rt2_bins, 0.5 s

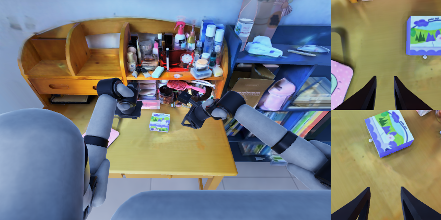R 523 -28 122, 30 51 -81, 86 -51 0, 39. L 540 197 137, 39 -6 -92, -14 -99 1, 23. Base. Camera 63 62 655, 70 0 -71, 0 -100 0

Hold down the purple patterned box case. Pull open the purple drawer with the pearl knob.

0 128 128 128 128 128 128 144 128 128 128 128 128 128 188 145 120 128
